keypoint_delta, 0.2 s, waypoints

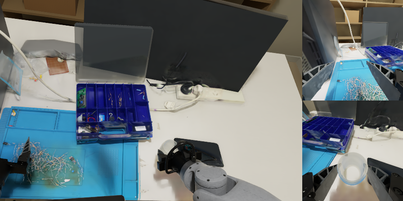R 224 833 373, -24 67 70, 95 0 32, 57. L -230 759 331, 7 26 96, 100 -1 -7, 83. Camera 893, 17 82 55, 98 -20 0

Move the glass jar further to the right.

R501489500510499503489500496
